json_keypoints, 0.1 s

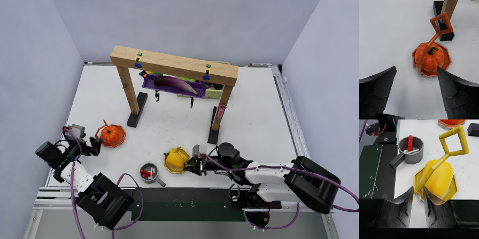R 114 -15 77, 7 97 -24, 100 -7 -1, 19. L 232 386 103, 92 -27 -26, -29 -96 -1, 80. Camera -172 21 944, 51 -1 -86, 0 -100 1
{"right": {"points": [106.1, -131.5, 106.6, 94.7, -14.0, 77.6, 133.6, -16.8, 77.1]}, "left": {"points": [120.9, 418.6, 134.8, 217.6, 338.0, 102.5, 246.2, 433.3, 103.7]}}

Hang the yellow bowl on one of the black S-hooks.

{"right": {"points": [106.5, -131.2, 109.2, 104.6, -14.4, 80.0, 124.5, -15.9, 79.7]}, "left": {"points": [121.0, 418.6, 134.8, 217.7, 338.1, 102.5, 246.3, 433.3, 103.9]}}
